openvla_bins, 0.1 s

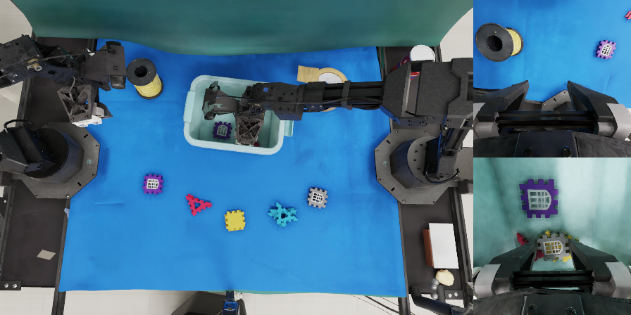R 24 -86 833, -12 20 97, 17 -96 22, 45. L -288 -125 670, 18 18 97, 15 97 -21, 60. Camera 819, 2 -21 -98

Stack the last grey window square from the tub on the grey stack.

128 127 122 128 127 128 159 128 128 128 128 128 128 255
